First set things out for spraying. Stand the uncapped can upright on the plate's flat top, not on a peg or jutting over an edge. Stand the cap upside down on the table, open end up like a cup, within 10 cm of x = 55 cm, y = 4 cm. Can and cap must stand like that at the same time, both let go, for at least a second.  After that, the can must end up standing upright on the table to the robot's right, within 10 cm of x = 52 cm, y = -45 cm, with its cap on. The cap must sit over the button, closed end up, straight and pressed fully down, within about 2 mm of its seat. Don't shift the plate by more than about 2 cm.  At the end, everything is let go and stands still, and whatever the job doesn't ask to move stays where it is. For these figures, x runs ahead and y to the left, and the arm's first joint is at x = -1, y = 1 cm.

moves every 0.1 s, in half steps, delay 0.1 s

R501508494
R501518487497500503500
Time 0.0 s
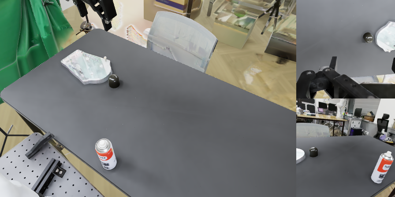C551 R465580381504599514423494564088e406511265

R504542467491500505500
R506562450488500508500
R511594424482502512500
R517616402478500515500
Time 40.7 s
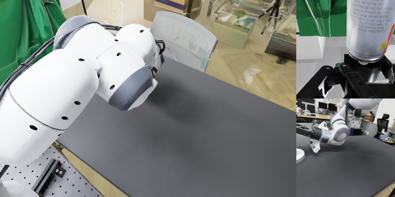C551 R434638445420467549448498414052e477572333

R501522498
R501522498e504518500
R501520498e507516499
R501516498
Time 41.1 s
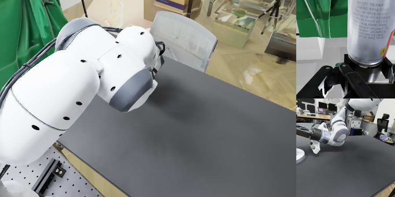C551 R434640445419467549449498414052e477573334

R501516498
R502516496
R502516496
R502516496
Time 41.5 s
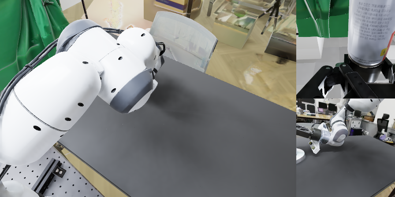C551 R434640445419466548449499414052e477574334

R500514496
R500514496
R499514497
R499512497
R498512499
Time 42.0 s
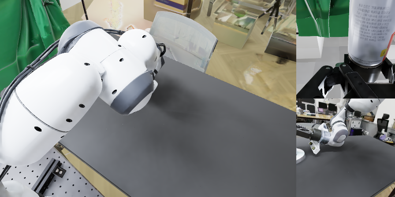C551 R434640445419466548449499414052e478575333

R498512499
R500510500
R500506500
R500506500
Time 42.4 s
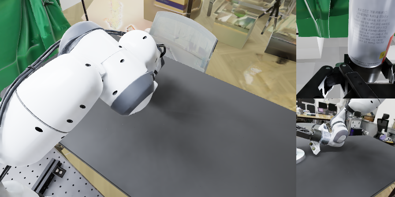C551 R434641445419466548449500414052e478575333

R500506500
R500506500
R500506500
R500506500
R500506500
R500506500
R500504500
R500504500
R499496502
R499488502
R503466499
R507444499
R526422490498506499490
R544398480500508500490
R577388464499514502490
R604388452501520503490
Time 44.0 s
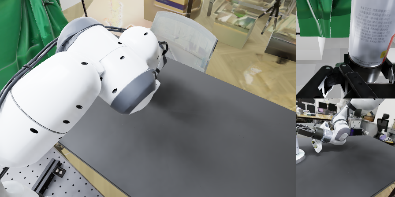C551 R436639444419468550448500415052e479572332

R635406437500528504490
R654424423499532506490
R667442414501534507490e531438404
R671448409506536507490e529452408
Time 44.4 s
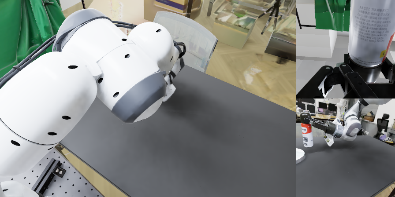C551 R458633435426471561436499423052e484562320

R672448412508536508490
R671448413508536506490
R670446417508534506490
R668444421511534505490
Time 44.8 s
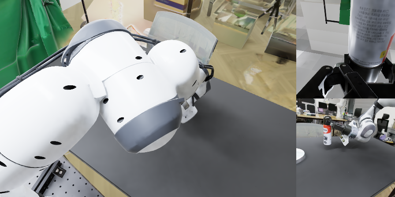C551 R483634423438472573424498435052e490560308

R668442421511534505490
R670442421512534503490
R665442413512534503490
R660442404512532503490
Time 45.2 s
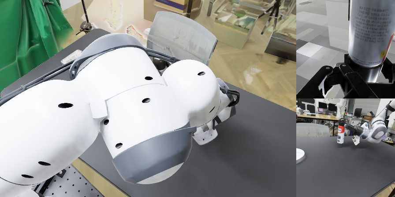C551 R512635408455473585412498453052e493560297

R649442388512532503490
R640444376514532502490
R628444362514534502490
R620444351513534501490
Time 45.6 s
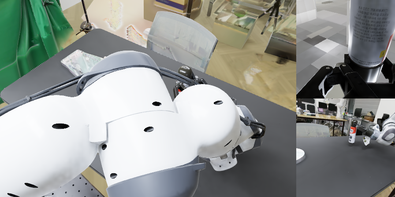C551 R535636390471473592405498469052e495560287

R612442344513534501490
R607440340513534499490
R603440340513536499490
R601440339513536499490
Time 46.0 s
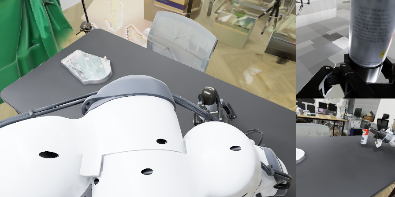C551 R553638366488473595401498487052e496560275

R600440341514536497490
R602440342512534497490
R602442346513532495490
R605444350513532495490
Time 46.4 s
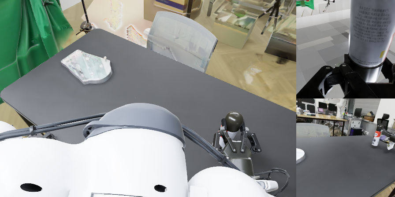C551 R568639340507473596400498506052e495560265

R596456370513526495490
R586468387514522497490
R568486419516516498490
R555498443517510496490
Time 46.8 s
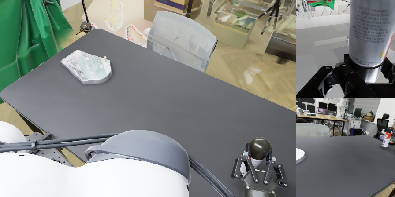C551 R579639321520475595402500521052e494561258

R540504469517506496490
R530506487517502496490
R524498495518500495490
R520490498516498494490
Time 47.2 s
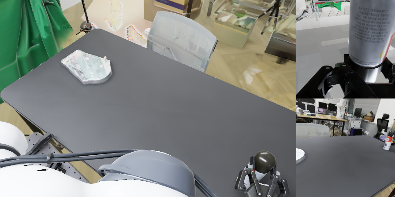C551 R583647314525475593403499526052e495569255

R520494500511498496490
R517498501510500498490
R515498500507500499490
R514500502507500499490
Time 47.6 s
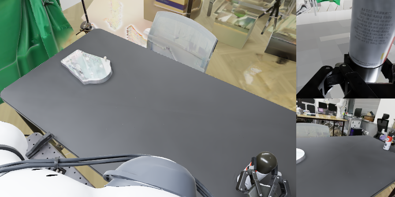C551 R584647313524470592403500525052e496572255

R514500502
R514500502
R514500502
R513500501
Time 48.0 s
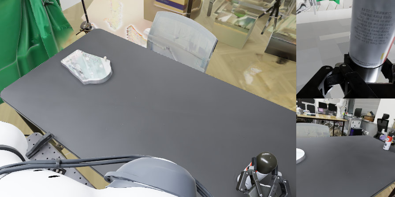C551 R584647313524469592403500525052e497573255

R512500503504500500537
R512498503504502500537
R512494499504502500537
R511480496504500500528
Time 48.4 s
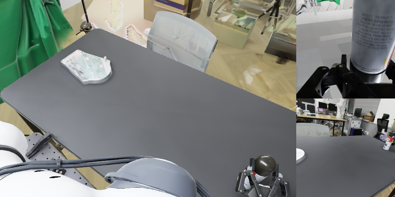C551 R584649313524470592403499525064e497574254

R509456480505500498520
R506440467505500498512
R498418445e485450494
R488398427505498498500e478434486
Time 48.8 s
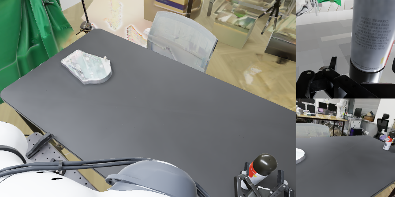C551 R584649311525470592403499526088e496574254

R484390421507498499500
R480390426506498501500
R478404447506498501500
R476420465506498501500
